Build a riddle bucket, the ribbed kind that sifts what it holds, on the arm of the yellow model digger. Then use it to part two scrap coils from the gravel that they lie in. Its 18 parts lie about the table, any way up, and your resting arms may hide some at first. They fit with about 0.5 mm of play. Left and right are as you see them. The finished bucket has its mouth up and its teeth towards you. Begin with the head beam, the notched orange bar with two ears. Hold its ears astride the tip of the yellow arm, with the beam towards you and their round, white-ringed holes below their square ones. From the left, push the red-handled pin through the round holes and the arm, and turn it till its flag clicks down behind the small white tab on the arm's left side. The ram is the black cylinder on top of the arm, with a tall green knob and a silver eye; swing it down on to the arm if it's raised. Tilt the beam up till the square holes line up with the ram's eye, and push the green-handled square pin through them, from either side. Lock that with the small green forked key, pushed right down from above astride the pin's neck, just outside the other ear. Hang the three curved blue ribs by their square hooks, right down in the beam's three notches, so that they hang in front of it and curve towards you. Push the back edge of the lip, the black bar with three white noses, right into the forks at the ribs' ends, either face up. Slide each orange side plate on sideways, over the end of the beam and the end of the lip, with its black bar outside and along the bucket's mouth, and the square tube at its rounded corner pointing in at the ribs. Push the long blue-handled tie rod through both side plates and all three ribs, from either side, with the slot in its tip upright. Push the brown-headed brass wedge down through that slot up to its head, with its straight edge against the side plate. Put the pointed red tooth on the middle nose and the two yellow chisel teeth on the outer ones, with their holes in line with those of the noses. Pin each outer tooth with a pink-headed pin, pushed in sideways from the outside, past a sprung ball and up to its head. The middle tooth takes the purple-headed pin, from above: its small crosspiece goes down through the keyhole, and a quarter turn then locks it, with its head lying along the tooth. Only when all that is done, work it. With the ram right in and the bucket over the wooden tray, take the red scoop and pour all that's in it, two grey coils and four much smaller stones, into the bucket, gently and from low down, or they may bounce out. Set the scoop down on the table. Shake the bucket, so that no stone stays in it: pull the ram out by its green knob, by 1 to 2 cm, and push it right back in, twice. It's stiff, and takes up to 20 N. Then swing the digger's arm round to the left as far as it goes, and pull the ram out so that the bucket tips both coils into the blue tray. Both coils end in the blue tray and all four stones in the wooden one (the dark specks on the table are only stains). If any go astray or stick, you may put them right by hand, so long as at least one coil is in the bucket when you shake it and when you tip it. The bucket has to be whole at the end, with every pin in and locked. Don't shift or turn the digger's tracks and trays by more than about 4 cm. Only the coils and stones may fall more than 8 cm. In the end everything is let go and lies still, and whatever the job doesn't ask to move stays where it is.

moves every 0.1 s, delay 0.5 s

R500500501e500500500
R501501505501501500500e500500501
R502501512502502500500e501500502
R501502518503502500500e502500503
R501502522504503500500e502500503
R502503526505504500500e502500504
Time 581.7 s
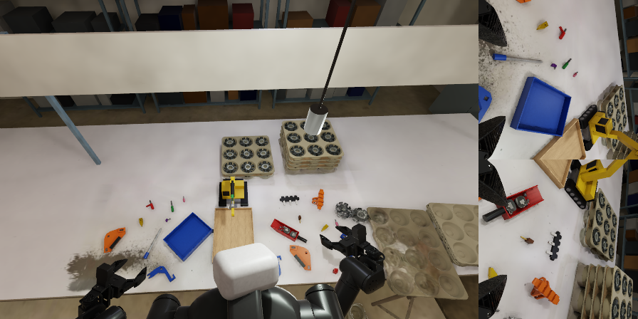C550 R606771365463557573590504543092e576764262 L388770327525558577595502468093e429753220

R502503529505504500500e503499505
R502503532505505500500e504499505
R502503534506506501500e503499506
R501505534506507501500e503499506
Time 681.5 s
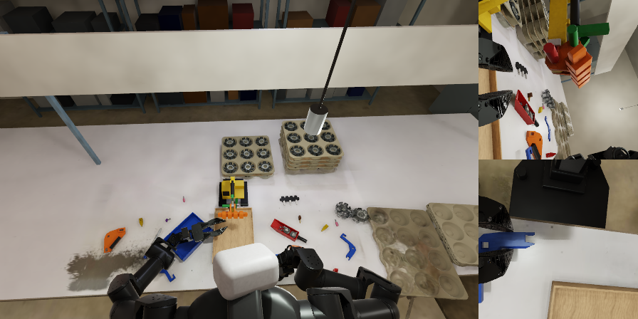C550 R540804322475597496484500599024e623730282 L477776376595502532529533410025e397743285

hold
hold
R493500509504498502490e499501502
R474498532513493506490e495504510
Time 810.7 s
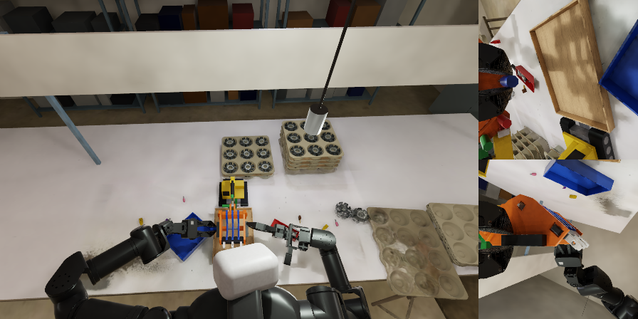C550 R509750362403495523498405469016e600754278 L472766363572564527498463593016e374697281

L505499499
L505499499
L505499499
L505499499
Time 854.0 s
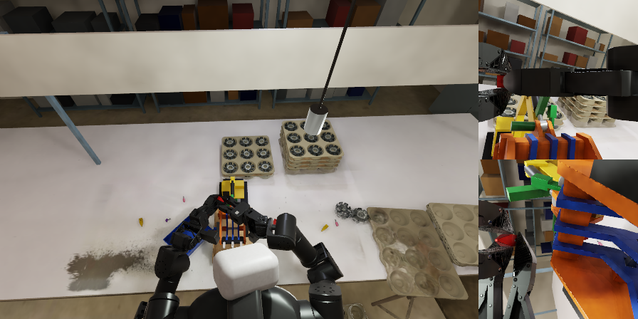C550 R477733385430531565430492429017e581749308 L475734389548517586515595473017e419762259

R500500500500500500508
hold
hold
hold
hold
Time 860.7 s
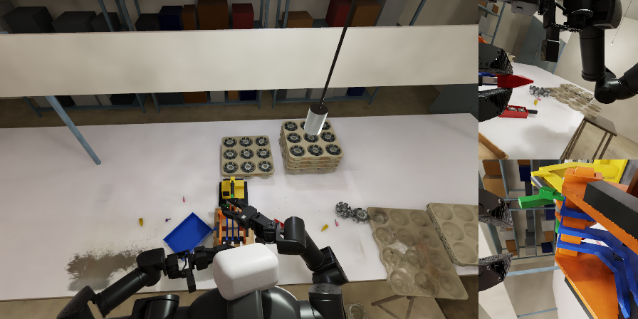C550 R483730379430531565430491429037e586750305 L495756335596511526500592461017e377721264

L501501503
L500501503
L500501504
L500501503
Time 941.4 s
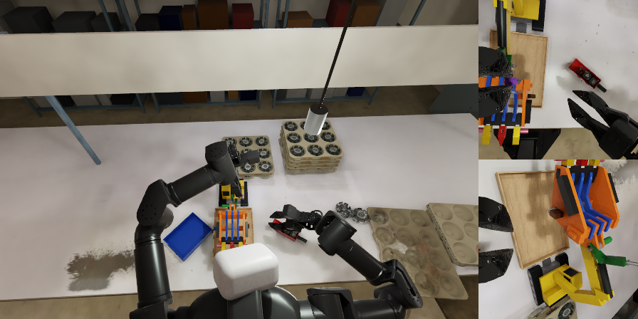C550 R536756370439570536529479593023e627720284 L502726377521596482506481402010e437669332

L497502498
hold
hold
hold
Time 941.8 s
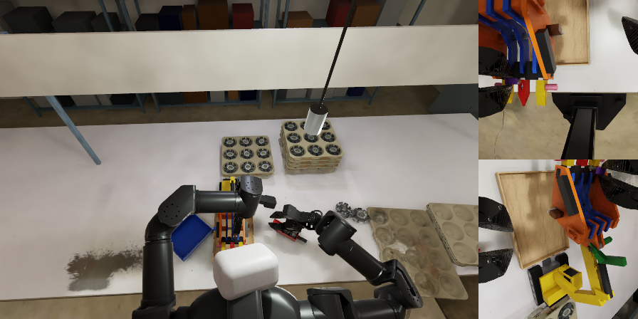C550 R536756370439570536529479593023e627720284 L493746347479591464501463407010e447667332

L500501500
L500503499
L500504498
L500504497e503493497
L501504497e504490496
hold
L500502500
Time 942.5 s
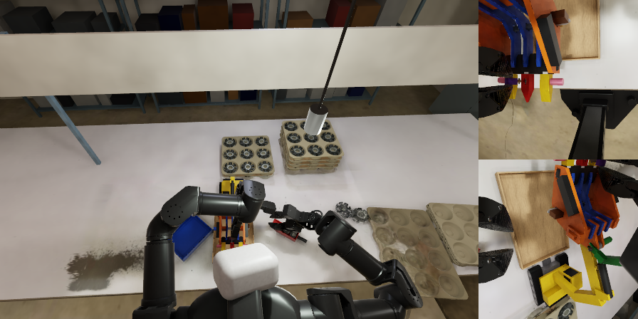C550 R536756370439570536529479593023e627720284 L491748345475589463502462407010e448667332

L500503499501500500492
L500504498
L501504496e502495498
L500504497e502494498
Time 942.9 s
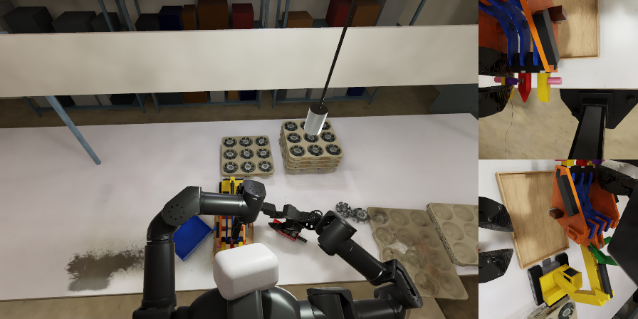C550 R536756370439570536529479593023e627720284 L492749344475589463501462408010e449665331

L500502500
hold
hold
hold
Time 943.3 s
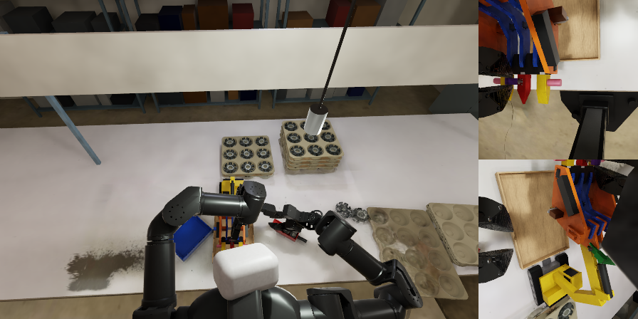C550 R536756370439570536529479593023e627720284 L492751343475590464501463407010e449665331

hold
L499498501
L499495502
L499495502
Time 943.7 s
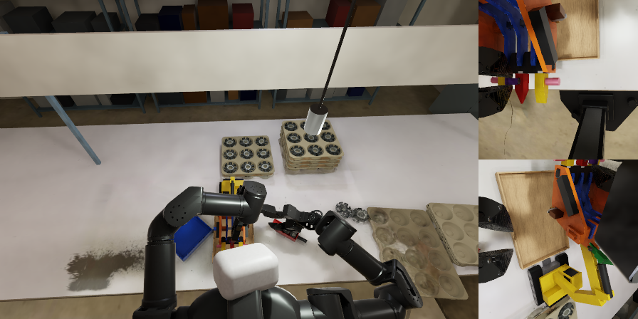C550 R536756370439570536529479593023e627720284 L492751343475590464501463407010e450664331

L499497502
hold
hold
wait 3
L500502500
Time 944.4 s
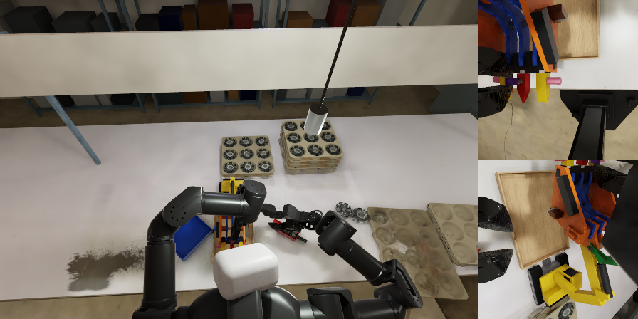C550 R536756370439570536529479593023e627720284 L491750343475590464501463407010e450663330

L500503499
L500505498501500500492
L500505498
L500505497
L500503498
L500502499
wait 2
L499498500501501499492
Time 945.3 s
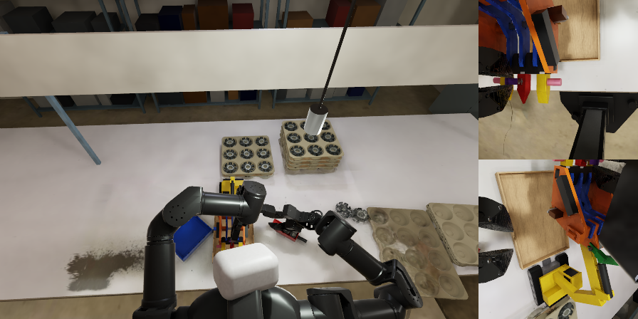C550 R536756370439570536529479593023e627720284 L491751343475590465501464407010e450664331

L498496501
L498496501
L499498501
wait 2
L500501499
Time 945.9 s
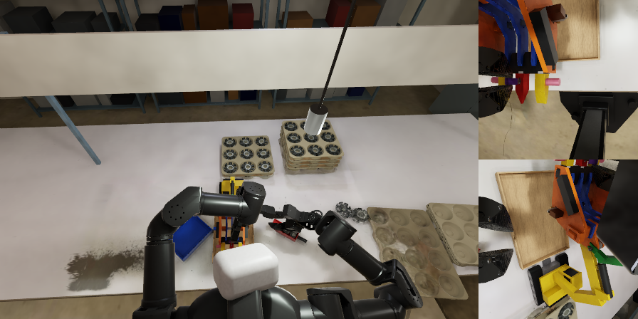C550 R536756370439570536529479593023e627720284 L491752343475590465500464407010e449664331

L500502499
L500503498
L499504498500500499492
L499504497
L499503498
L500502498e502497499
L500501498e502497499
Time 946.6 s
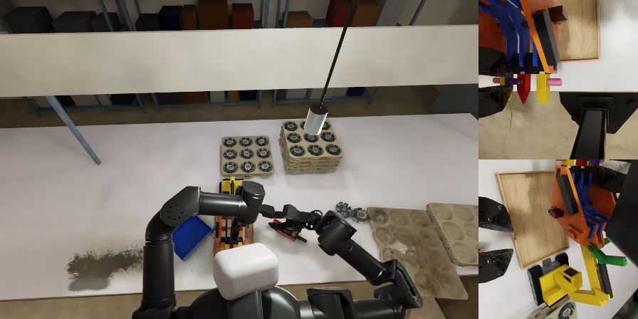C550 R536756370439570536529479593023e627720284 L491751343475591466500465406010e448664331

hold
hold
hold
L500498501501500501492
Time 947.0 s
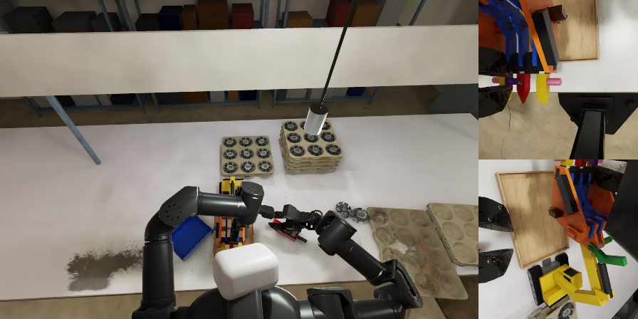C550 R536756370439570536529479593023e627720284 L491752343476591466500465406010e447664331

L502496502502501501492
L502497502
hold
hold
hold
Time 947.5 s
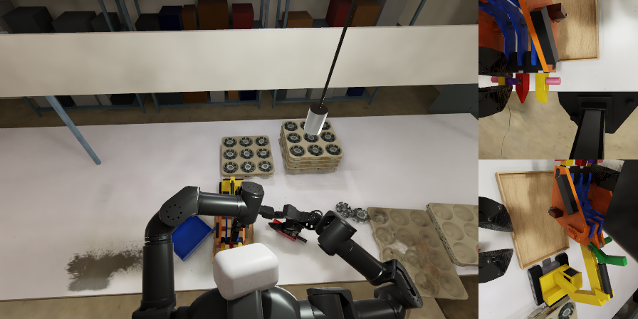C550 R536756370439570536529479593023e627720284 L491752343476591466500465406010e448664331

hold
L502499500
hold
hold
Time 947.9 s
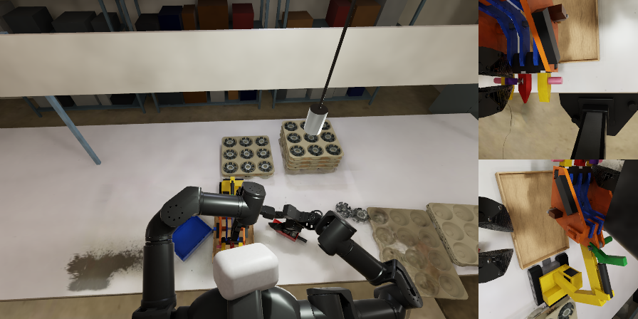C550 R536756370439570536529479593023e627720284 L491751343475591468499466406010e449663330

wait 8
L500502500
L500503499500499500492
L500504498
L501505498
L500505498500499500492
L500505498
L500503498e504497498
L500502499e504495498
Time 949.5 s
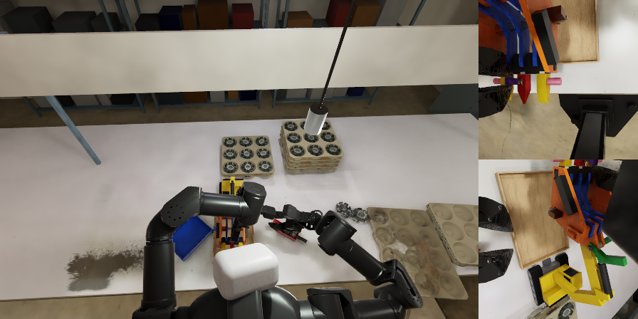C550 R536756370439570536529479593023e627720284 L491752343475591468500467406010e449663330

hold
hold
hold
hold
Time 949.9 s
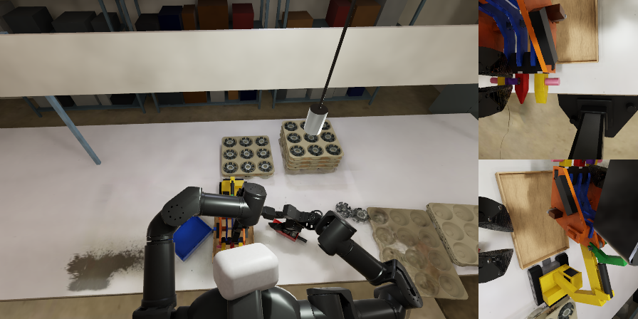C550 R536756370439570536529479593023e627720284 L492753342476591468501467406010e449664331

L499502499
L499504498500500501492
L499505498
L500505498
L499504498
L499504498499499501492e505497498
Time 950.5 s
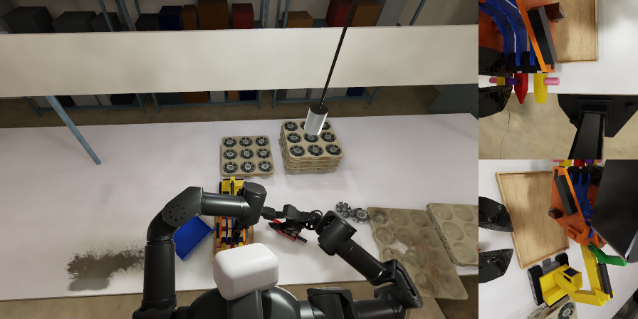C550 R536756370439570536529479593023e627720284 L492753342476591468501467406010e450663330

L500504498e505497498
L499504499
L499504498
L499504497
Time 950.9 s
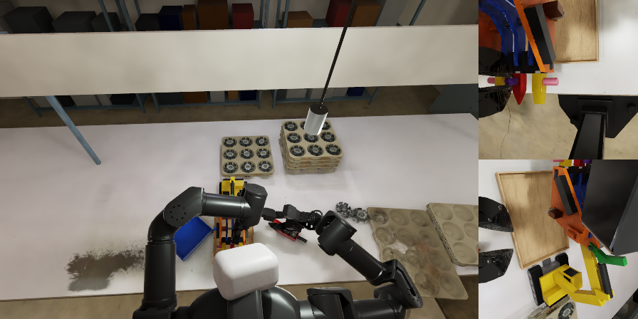C550 R536756370439570536529479593023e627720284 L492755342475591468501467406010e451664331

L500504498
L500504498
L500504498
L500502498e502496498
